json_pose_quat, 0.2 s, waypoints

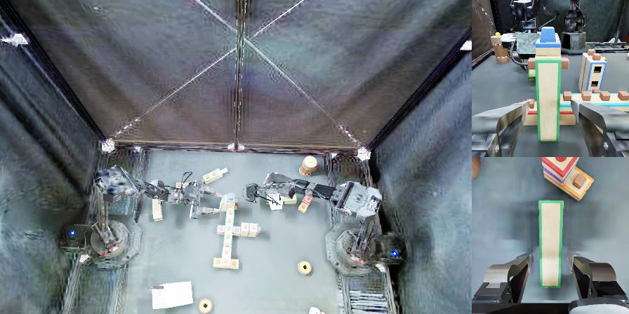R 195 -182 34, 3 -22 -97, -100 -6 -2, 47. L 152 65 74, -5 -98 -17, -100 5 0, 51. Camera -220 6 1246, 44 0 -90, 3 -100 2
{"right": {"position": [0.195, -0.182, 0.034], "rotation": [0.071, 0.724, -0.680, 0.087], "gripper": 0.047}, "left": {"position": [0.152, 0.065, 0.074], "rotation": [0.467, 0.526, -0.556, 0.443], "gripper": 0.051}}

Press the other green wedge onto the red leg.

{"right": {"position": [0.196, -0.194, 0.016], "rotation": [0.085, 0.722, -0.680, 0.095], "gripper": 0.048}, "left": {"position": [0.150, 0.053, 0.070], "rotation": [0.468, 0.529, -0.555, 0.439], "gripper": 0.052}}
